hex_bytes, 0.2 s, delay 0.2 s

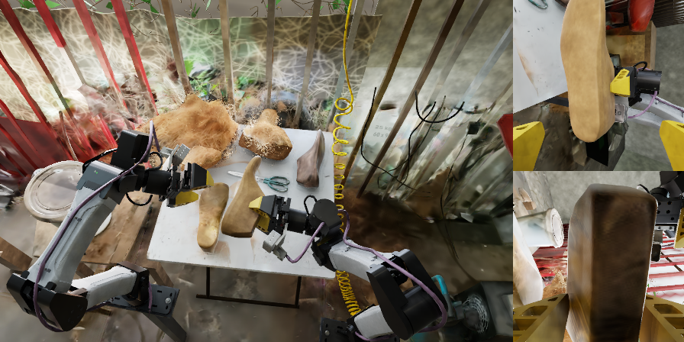R -9 796 421, -98 -6 21, 6 -100 3, 50. L -133 719 439, 86 50 10, 51 -85 -12, 92. Camera 1028, 0 82 57, 100 0 0

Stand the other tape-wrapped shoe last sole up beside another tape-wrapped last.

80680080880E8037FCEB280080080080080080003D
